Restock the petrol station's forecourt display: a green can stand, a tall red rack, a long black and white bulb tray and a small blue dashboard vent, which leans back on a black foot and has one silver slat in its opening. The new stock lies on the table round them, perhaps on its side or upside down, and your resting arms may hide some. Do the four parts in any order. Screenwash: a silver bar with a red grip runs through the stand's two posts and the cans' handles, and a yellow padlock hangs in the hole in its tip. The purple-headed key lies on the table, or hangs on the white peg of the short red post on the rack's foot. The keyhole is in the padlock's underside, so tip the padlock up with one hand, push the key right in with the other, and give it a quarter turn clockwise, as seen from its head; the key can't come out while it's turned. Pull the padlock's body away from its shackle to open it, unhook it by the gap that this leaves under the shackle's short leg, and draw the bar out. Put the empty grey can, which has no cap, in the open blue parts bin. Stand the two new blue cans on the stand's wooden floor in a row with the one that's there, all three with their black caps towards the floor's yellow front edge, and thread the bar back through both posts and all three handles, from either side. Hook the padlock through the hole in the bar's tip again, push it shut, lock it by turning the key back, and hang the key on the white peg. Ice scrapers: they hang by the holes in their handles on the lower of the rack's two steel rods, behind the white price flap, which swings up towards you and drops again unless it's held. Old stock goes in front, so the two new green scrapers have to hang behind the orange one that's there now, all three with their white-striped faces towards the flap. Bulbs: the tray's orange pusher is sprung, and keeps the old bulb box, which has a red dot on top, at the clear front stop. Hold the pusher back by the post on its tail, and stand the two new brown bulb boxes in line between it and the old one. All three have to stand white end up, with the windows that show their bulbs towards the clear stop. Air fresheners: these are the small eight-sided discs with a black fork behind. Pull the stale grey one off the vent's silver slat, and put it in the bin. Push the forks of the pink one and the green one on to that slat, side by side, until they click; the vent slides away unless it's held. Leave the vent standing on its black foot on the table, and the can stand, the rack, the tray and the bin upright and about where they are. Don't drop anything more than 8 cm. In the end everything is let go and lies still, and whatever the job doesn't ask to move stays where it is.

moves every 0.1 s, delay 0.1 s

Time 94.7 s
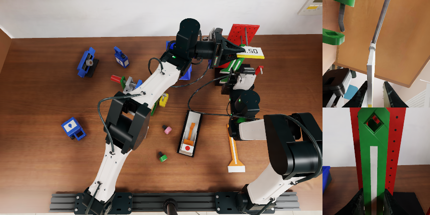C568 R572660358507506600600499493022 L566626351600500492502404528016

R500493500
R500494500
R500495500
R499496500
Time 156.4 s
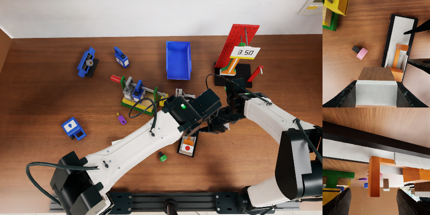C568 R533681307430571495508501400052 L517660301503597526599500488042

R487513500499500499500
R497504512501501499492
R506497523502502500492
R510494531504502500490 L520496491500507498490
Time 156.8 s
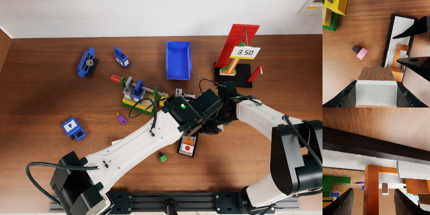C568 R529685307430571493509499400045 L517660301503597526599500488042

R510490536506501500493 L540492482501514496490
R510491534506501500491 L538505479500515497490
R509492534506500500493 L527517484499512499490
R510491536507500501491 L510522492499506501490
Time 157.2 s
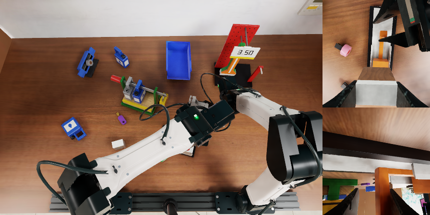C568 R531685312430571491508496400033 L527661295509596526597498475042

R510491537508500501493 L499525497499502503490
R506494532507499501491 L498515499
R503497527505499501493 L499506500
R502497521505499501500
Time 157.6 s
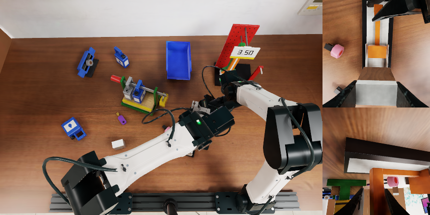C568 R532686318430571491508495400021 L528667294508597525596499473042

R502494518506499501500
R502493517506500500500
R503492517507500500500
R503492517506500500500
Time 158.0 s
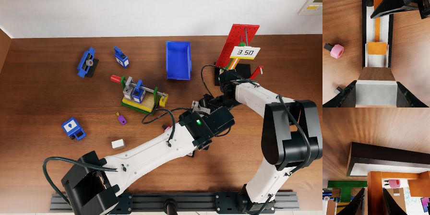C568 R532687319430571490508495401019 L528667294508597525596499472042

R503492516506500500500
R503493514506500500500
R503495510504500500500
R502496507503500500500
